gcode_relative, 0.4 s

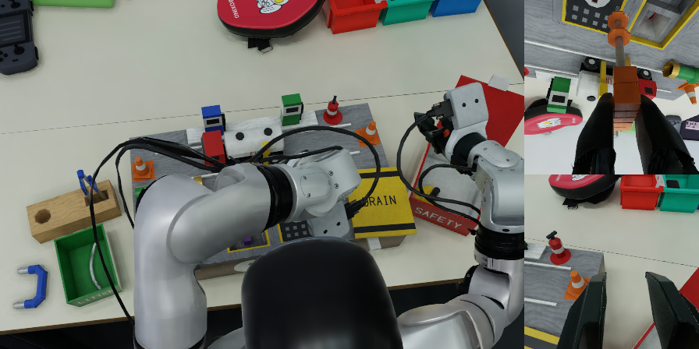R 363 -274 190, 89 18 -42, 20 -98 0, 28. L 265 -26 215, 44 17 -88, -36 93 -1, 13. Camera -55 55 849, 46 -7 -88, -14 -99 0

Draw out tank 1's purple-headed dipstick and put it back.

T1 G91 G1 X0.0 Y0.0 Z0.0 A0.0 B0.0 C0.0 S29.4
T2 G91 G1 X2.7 Y-11.4 Z-8.3 A0.0 B-0.2 C-7.5 S0.0
